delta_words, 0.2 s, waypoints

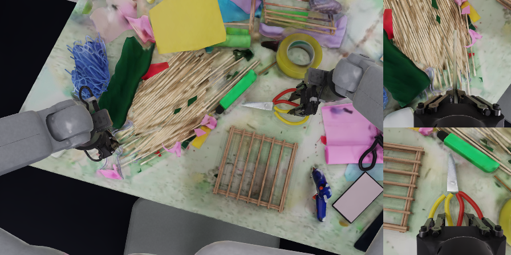R 280 1294 401, -29 96 4, 12 -1 99, 38. L -198 1239 278, 23 97 9, 39 0 -92, 7. Camera 1331, 0 97 25, 100 0 0

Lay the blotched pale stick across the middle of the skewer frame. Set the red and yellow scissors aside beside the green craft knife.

R left 1 down 20 tipaway 0 close 12 L right 35 down 1 near 5 cw 4 close 7
